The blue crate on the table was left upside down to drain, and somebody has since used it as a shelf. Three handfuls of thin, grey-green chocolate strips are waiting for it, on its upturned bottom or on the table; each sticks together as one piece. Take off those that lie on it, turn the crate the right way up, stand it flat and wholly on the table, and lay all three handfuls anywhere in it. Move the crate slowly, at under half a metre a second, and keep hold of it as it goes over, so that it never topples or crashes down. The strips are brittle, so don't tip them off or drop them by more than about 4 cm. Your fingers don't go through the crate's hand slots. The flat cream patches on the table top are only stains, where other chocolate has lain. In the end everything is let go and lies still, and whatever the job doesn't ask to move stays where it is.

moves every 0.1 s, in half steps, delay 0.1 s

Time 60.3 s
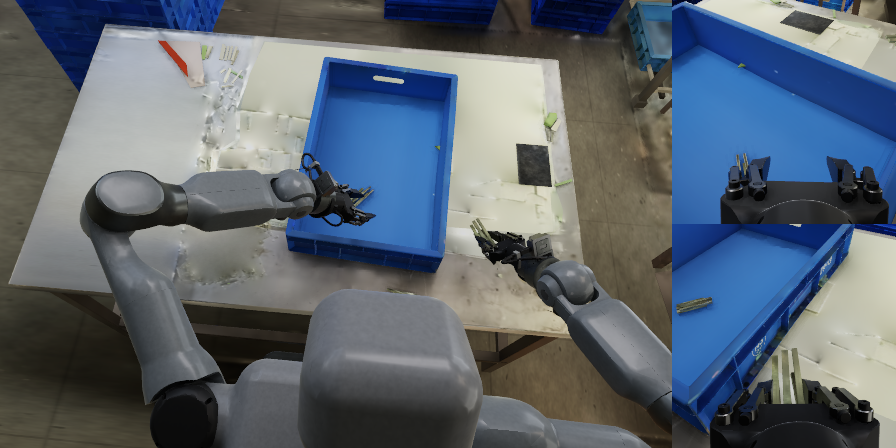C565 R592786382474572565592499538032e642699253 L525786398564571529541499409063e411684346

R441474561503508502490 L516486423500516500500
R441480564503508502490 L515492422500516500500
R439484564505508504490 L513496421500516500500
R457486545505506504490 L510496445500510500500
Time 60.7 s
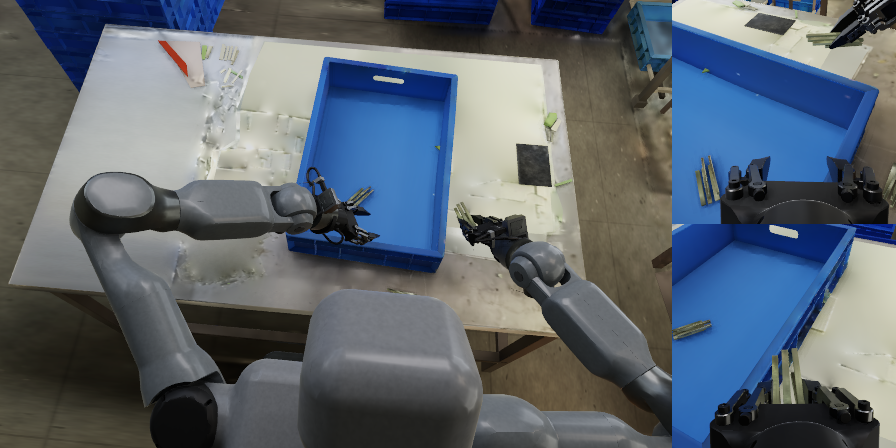C565 R582784393479571567595498532032e642712263 L527784383567571521531499405063e408681344

R457490545503506502490 L512498447500510500500
R461492553502510501490 L513498435500512500500
R444490563503508502490 L515498422500516500500
R459488547503506502490 L510498445500510500500
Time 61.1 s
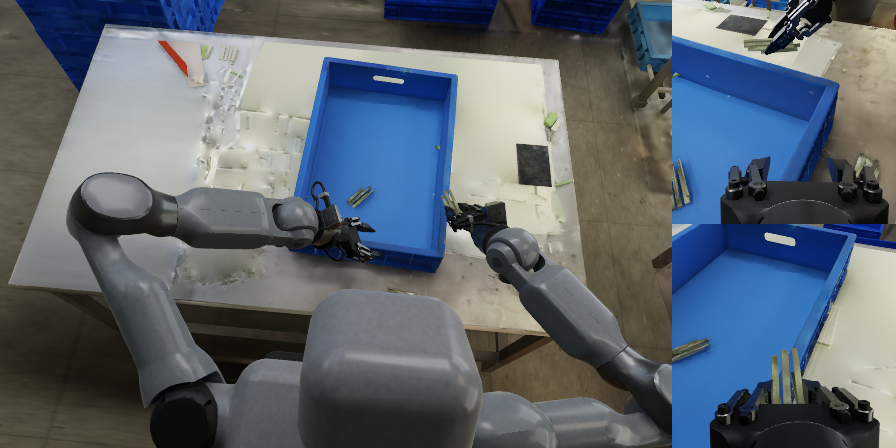C565 R574784401483571568596498526032e638722274 L529783371568571516524499403063e408680344

R459492547502506504490 L510502448500510500500
R458498554502510501490e474516570 L512506439500514500500
R446498564503510502490e468514585 L516510427498516499500
R462492542 L511506454498510499500
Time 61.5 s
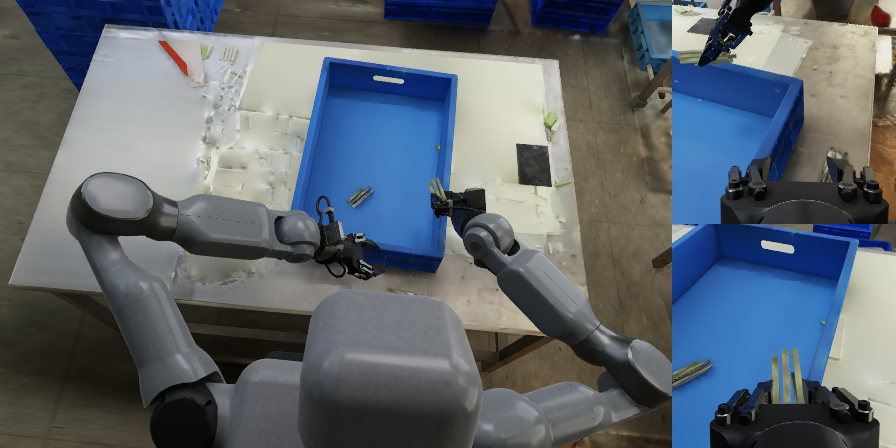C565 R566785410487571569598498521032e633729286 L531784360570571510516499401063e408680344

R469498542502506501490 L510522463500510500500
R470514552500510500490 L514538463500514500500
R452518559500510503490e459506574 L515548456499516502500
R454522553500510503490e462496569 L513554472499514502500
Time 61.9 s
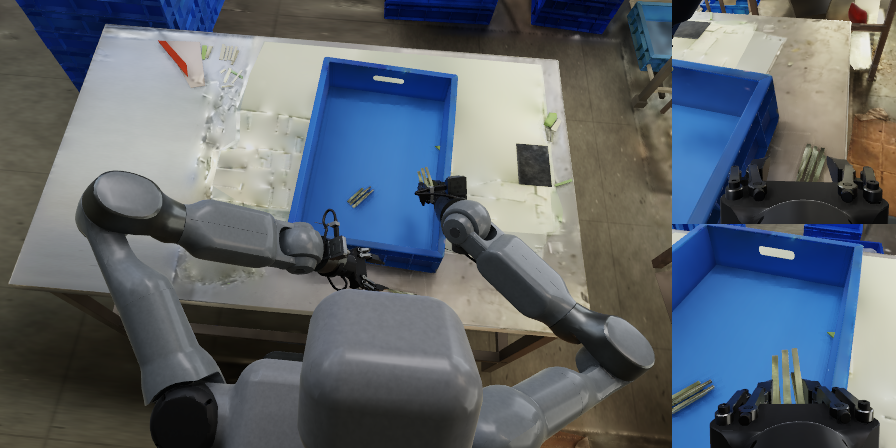C565 R560787419490571570599498515032e627733297 L534789352570571504507499400063e411683346

R469520549503508500490 L512556484498512499500
R477520542502508501490 L507552493500510500500
R482520531500506500490 L506542495500508500500
R489508519e488482526 L507524497
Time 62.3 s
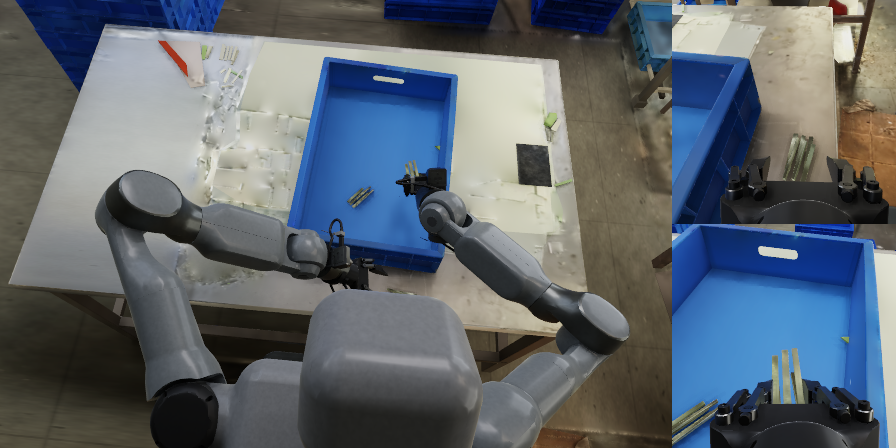C565 R553792427494570571599499510032e621734307 L536799349570571499499499400063e416688349

R493504517502504501490e495476524 L504520498499504502500
R499500522 L505520496
R498504520502504501490 L505520496500504500500
R495504516 L505518496
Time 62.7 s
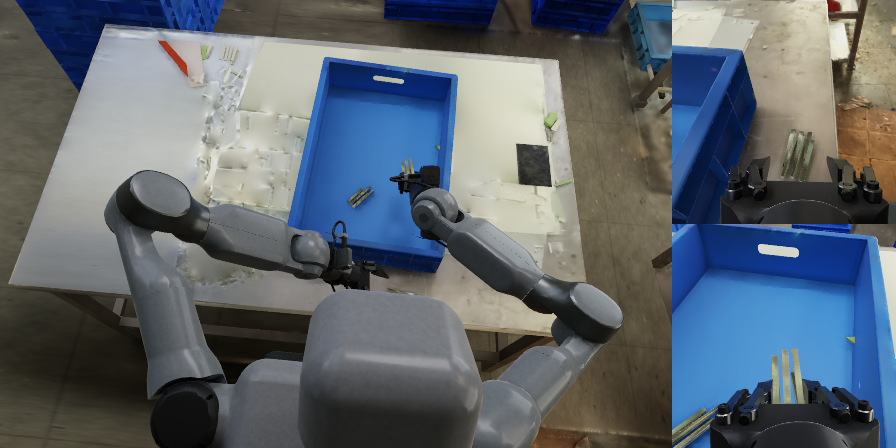C565 R551795430495570571600499508032e618732311 L536803349570571497496499400063e419690351

R497504515502504501490e493488517 L504516498500504500500
R498504513e493484517 L504516495
R498502513501504498490 L504516498500504500500
R499498514 L505514496
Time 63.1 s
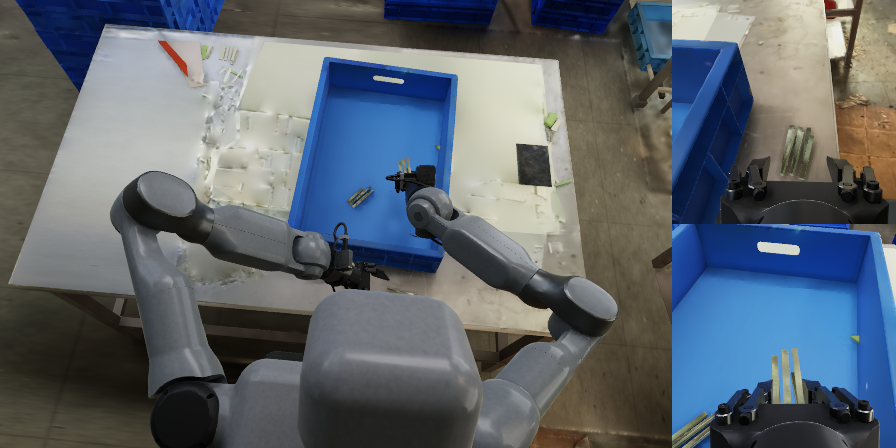C565 R550797432496570571600499507032e617731314 L537806349570571495494499400063e421692351

R499498509 L504508498
R503494507 L502502497
R504494505
R504494505
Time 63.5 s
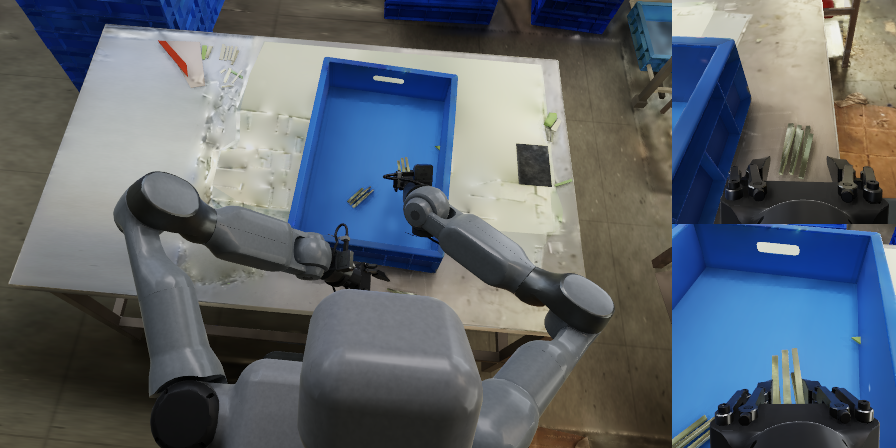C565 R549797433497570571600498506032e615731315 L537808349570571495493499400063e421693352

R505496504
R503496502
hold
hold
hold
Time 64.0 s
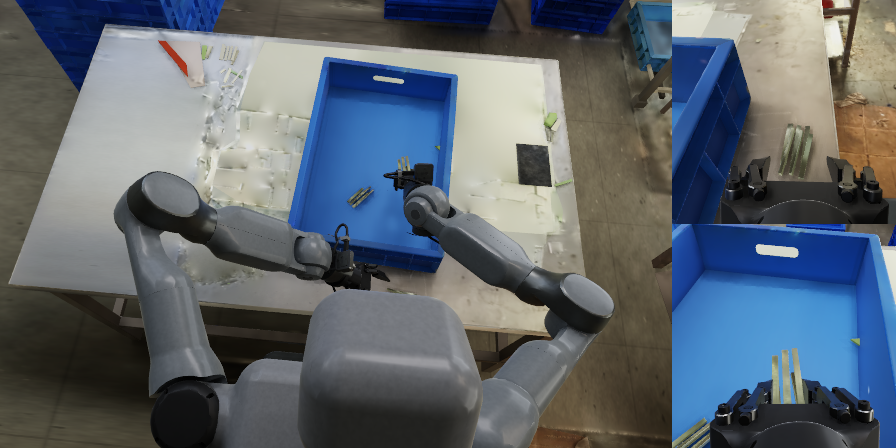C565 R550797433497570571600499505032e615731315 L537808349570571494493499400063e422693352

hold
R500524500 L511512498
R500548500 L521524498500502500500
R497576493 L533538499500504500500
R496584492 L540544502500504500500
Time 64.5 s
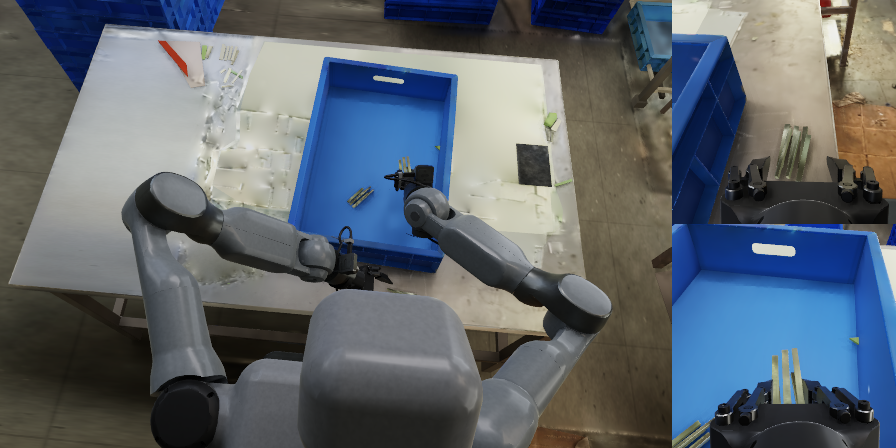C565 R551801434498569572600499505032e615733315 L540811348570571493492499400063e425696353

R496578492 L536540501
R496572492 L530532502500502500500
R493554493 L516516505500502500460
R495542494 L506506505500500500460
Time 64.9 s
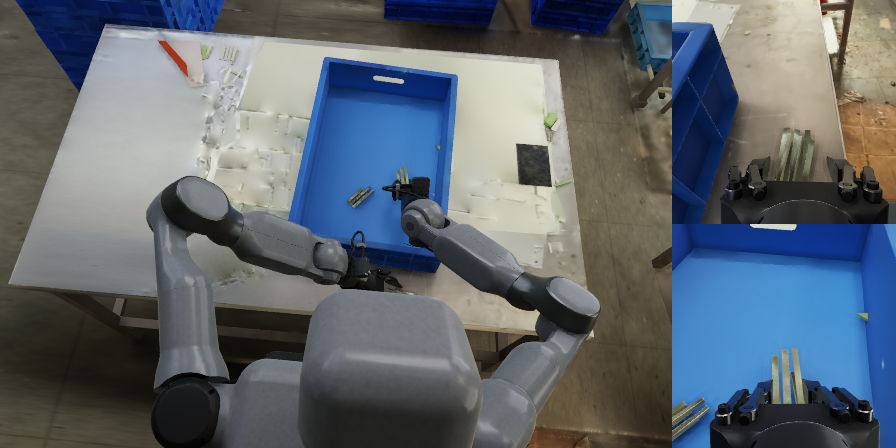C565 R551814434498569572600499505032e612737315 L547818348570571492489499401058e432702355

R494522495499498502527 L498502503500500500465e491510499
R495512496498498499527 L497504500500500500482e491510499
R495506496498500499522 L497504500500500500482
R496506495498500499507 L497504500499500502482
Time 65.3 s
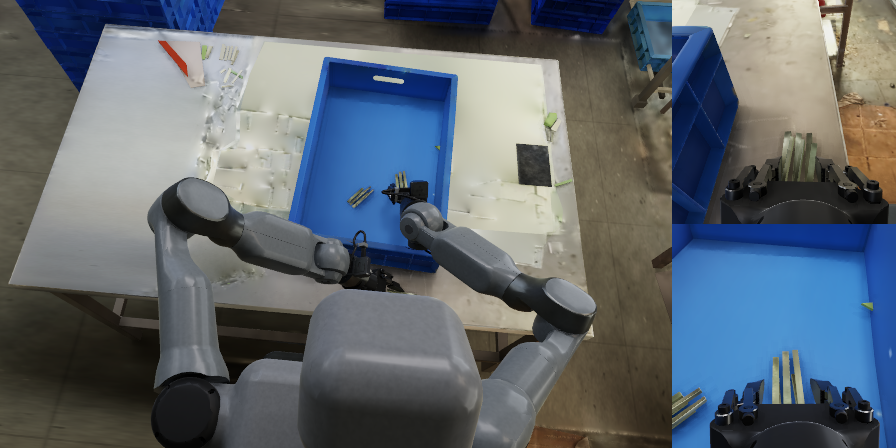C565 R550817434497570572600499505054e612738315 L547818348570571492489499401037e432703355

R495504496 L497504500
R497504498 L496502502
R497504498 L496502502
R497502498 L497504500
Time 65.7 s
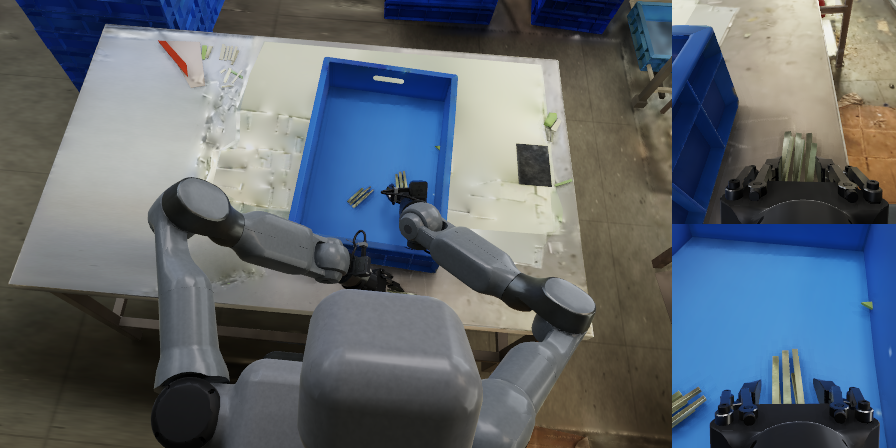C565 R550817434498570571600499505058e611738315 L547818348570571491489499401037e432703355

L497502500
L497502500
L496476502
L494450501
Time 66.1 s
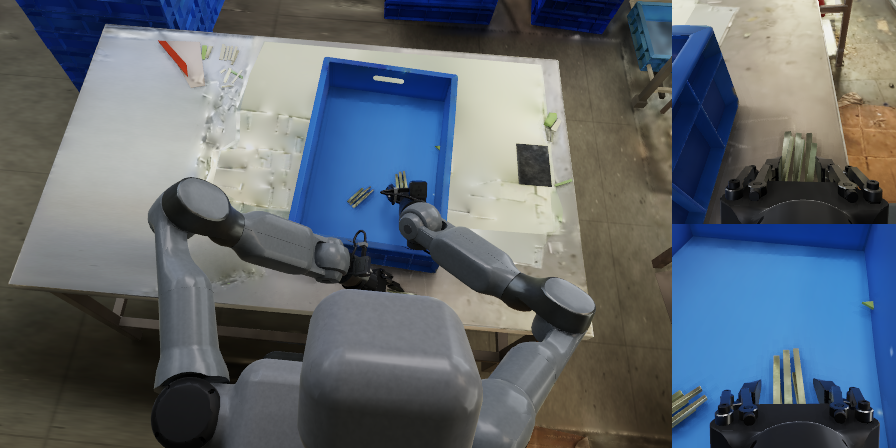C565 R550817434498570571600498505058e611738315 L547818348569571491489498401037e432702355

R500486497 L499424504
R500472497502498501500 L505414504501500496490
R503462500 L502418504
R507442500503498500500 L499404509
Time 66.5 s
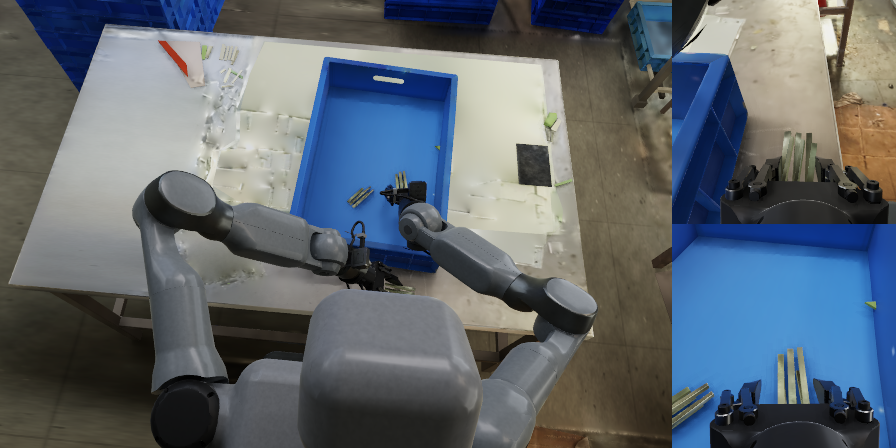C565 R549815432496570571600499506058e612737315 L545806349569572492490498401037e427694353

R507426497503496500500 L497386515502500497490
R510404497 L495390538
R516398495504496501500 L492406549501500496490e464456479
R516406495504496501500 L487440565e473476486
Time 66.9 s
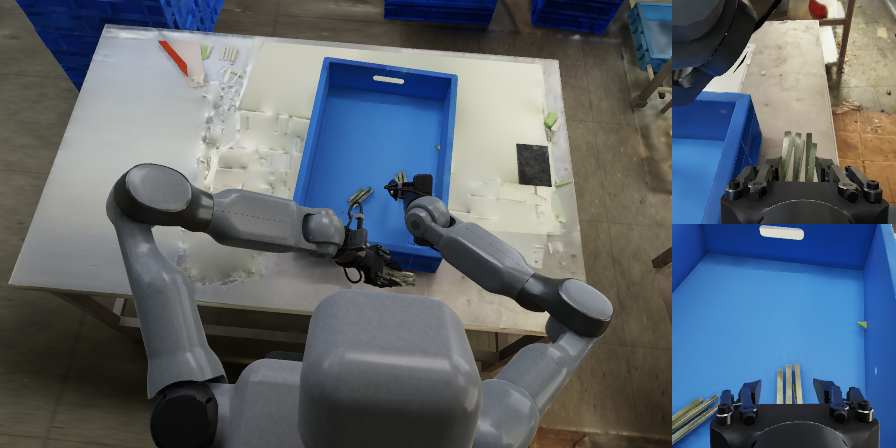C565 R550803430494570571600499509058e617733313 L542788353569572491490498401037e421683350

R522418494504498501500 L490460575
R520432492 L491474570
R525442489503498500500 L489482573502496497490
R529446487 L486490577
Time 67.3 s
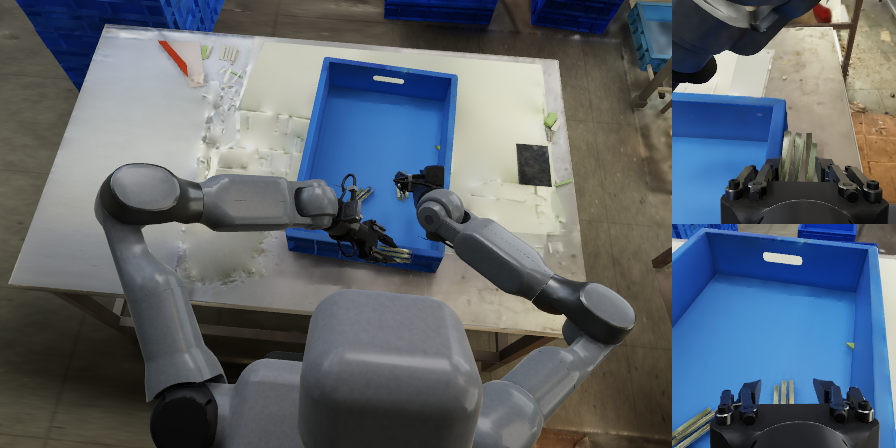C565 R552789428492569572599499511058e622727309 L539782366569572492490498400037e418680348

R535448486503498500500 L485492578
R525460493e523462482 L492494556
R531464488503498500500e528458476 L496498554
R540462479 L492506559
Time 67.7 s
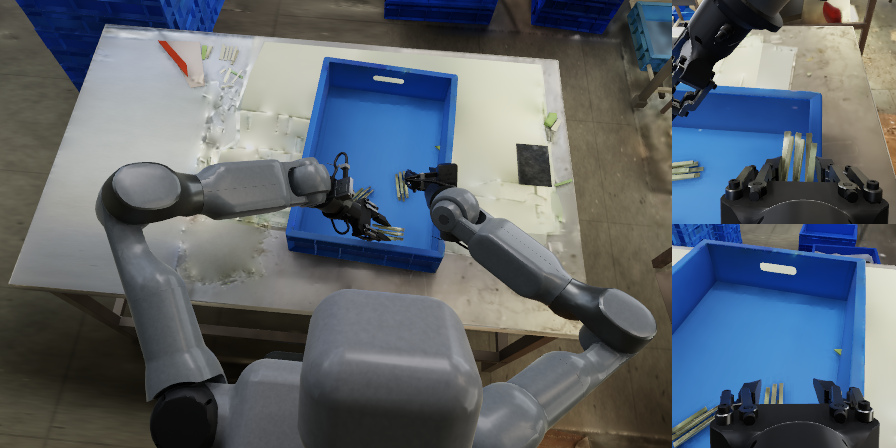C565 R557782425491569572599499513058e627721305 L536781379570571493492498400037e419681349

R552458476503498500500 L487508572
R549466476 L489516563
R547468480503498500500 L492522551
R539474484e523468462 L495524538
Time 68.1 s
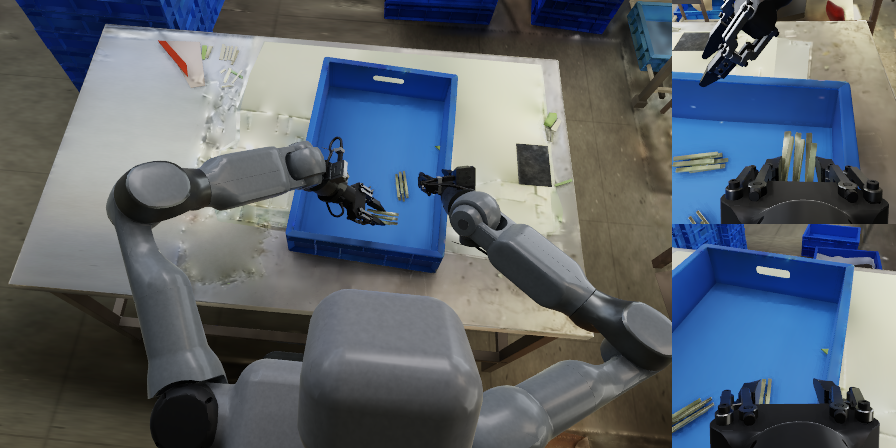C565 R564776420489569572599499516058e632716297 L533785391570571493492498400037e422684351

R533478489e518468471 L498516530501498498490
R526482492 L500514520
R520484492 L503514510
R516486495 L504514505
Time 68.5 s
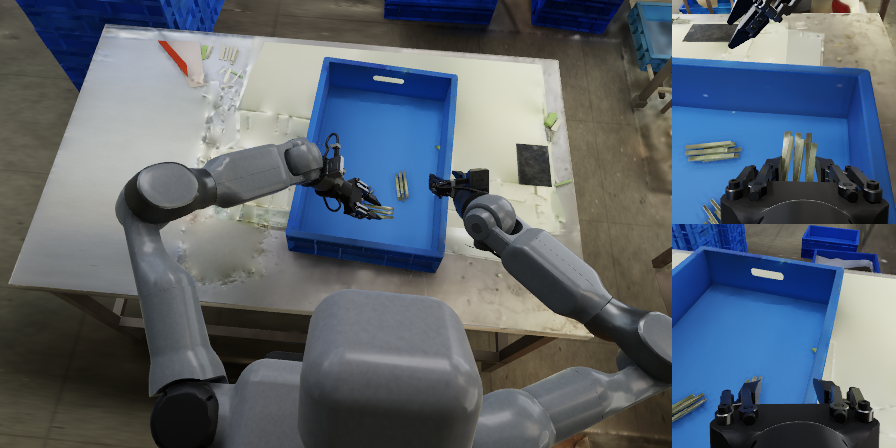C565 R569773417489568572599499516058e635712292 L531789396570572494493498400037e424688352

R514488495502498501500 L504510505
R511488495e508480486 L504508505
R516488495e507478487 L504508505
R515486496 L505508504
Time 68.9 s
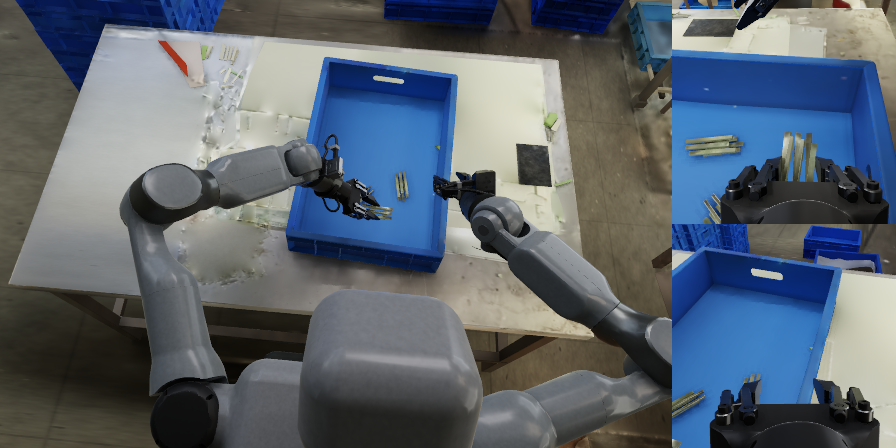C565 R571772415488568572598499518058e637710290 L531792398570572494493498400037e425690352

R510488500 L505504504
R506492499 L506498499
R503496500 L506496499
R502496501 L507494497
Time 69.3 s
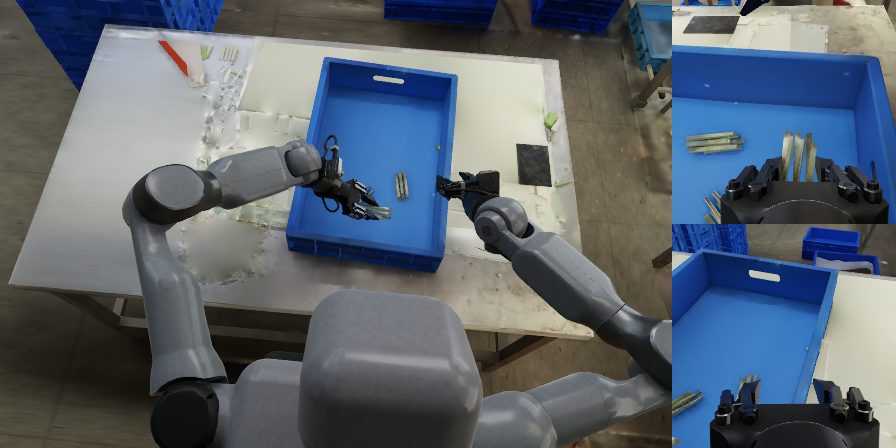C565 R573771415488568573598499517058e637708288 L531794398570572494493498400037e425691353

R502496501 L507494497
R502496501 L507494497
R502496501 L506496499
L504496501
L503496500
hold
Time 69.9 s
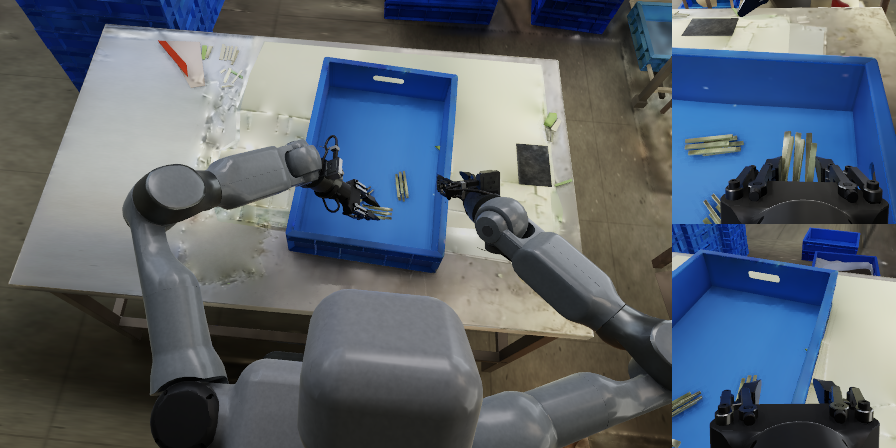C565 R573771415488568573598499517058e637708288 L531794398570571494493499400037e426692353

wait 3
L500524500
L500550500
L498576499
L496582499
L494560501
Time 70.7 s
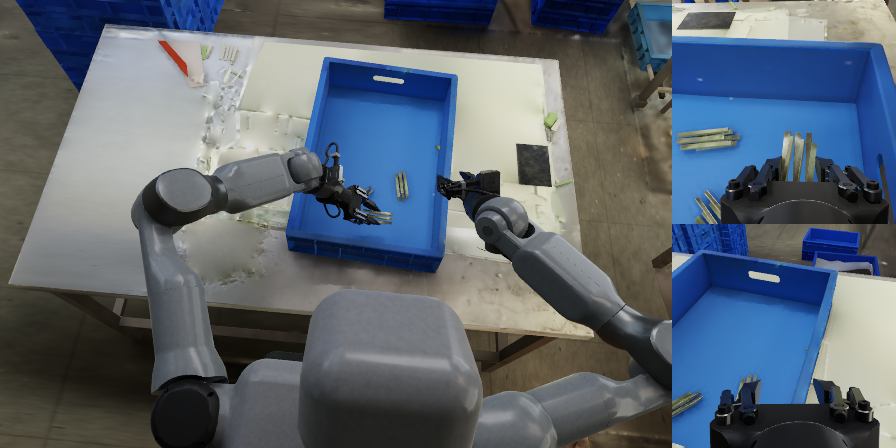C565 R573771415488568573598499517058e637708288 L532802398571570494492499400037e428697354

L494556501
L498558503
L497556498
L496542499
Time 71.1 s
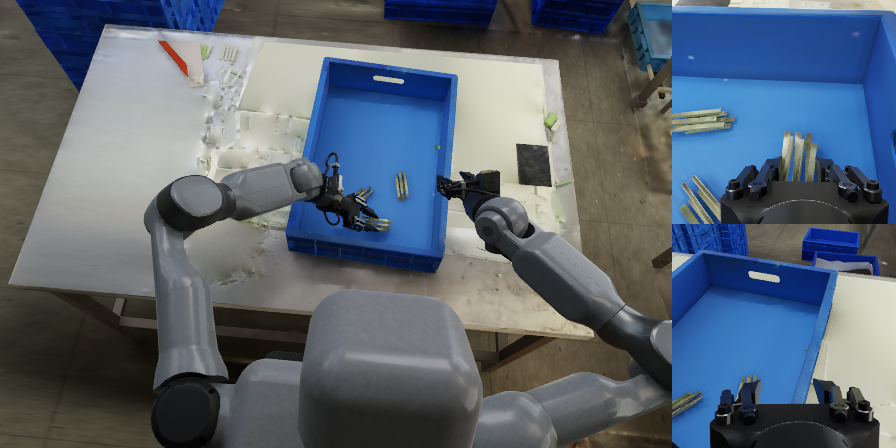C565 R573771415488568573598499517058e637708288 L532813398571571494492499400037e431703354

L498520503502500501524
L497510500500500503524
L497504500499500502520
L497504500500500500506
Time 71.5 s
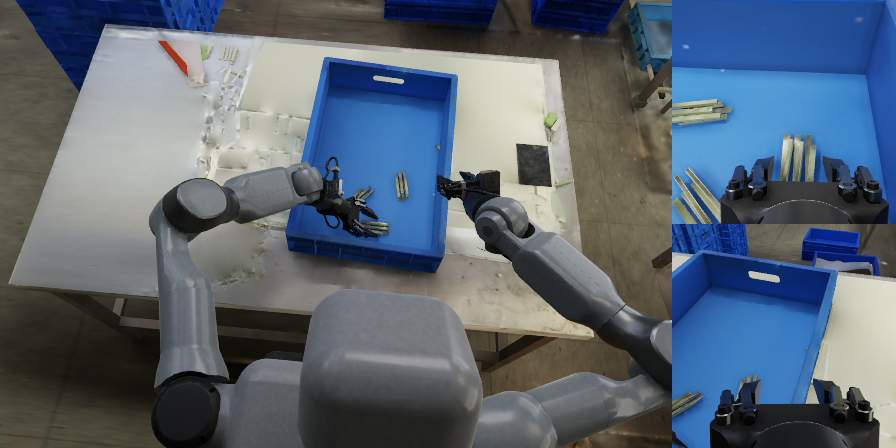C565 R573771415488568573598499517058e637708288 L532816398570571494492499400057e432706355

L496504502
L496506499
L497506498
L494478498500496500500
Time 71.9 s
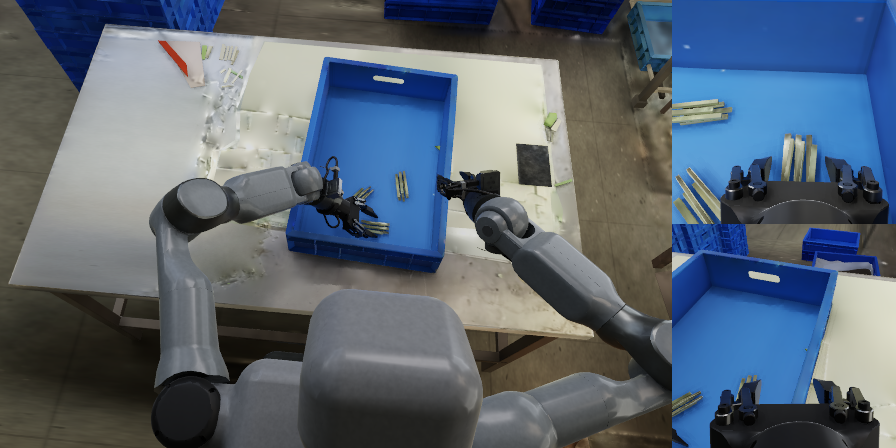C565 R573771415488568573598499517058e637708288 L532817398570571494492499400060e431705355

L493450500500492500500
L490414503500488497500
L491398499501488496500
L482388494502488494500
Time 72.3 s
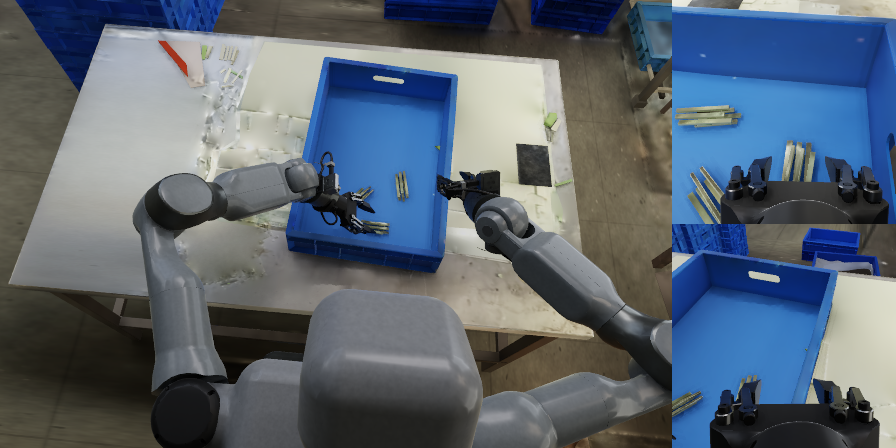C565 R573771415488568573598499517058e637708288 L529806398571571499499499400060e425698353

L478386489502486494500
L465392484501486496500
L456398478499486494500
L443412476501486496500
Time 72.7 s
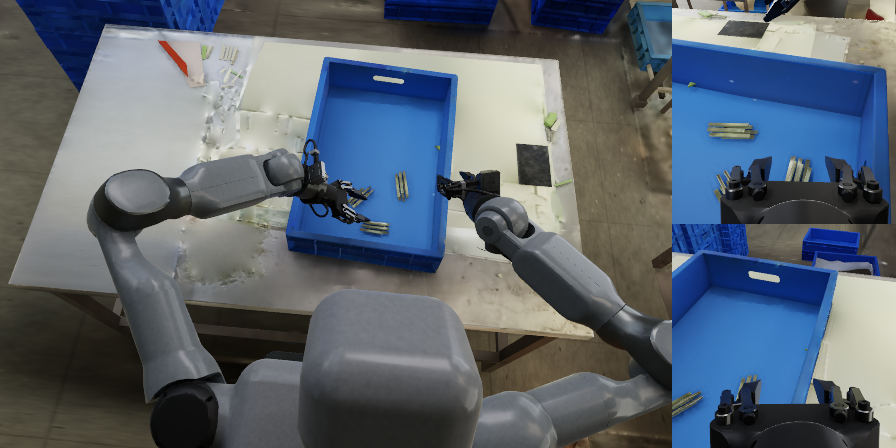C565 R573771415488568573598499517058e637708288 L522785397572569507510499401060e411686346

L437424471501488496500
L444444472501490496500
L450456476501492496500
L475476484
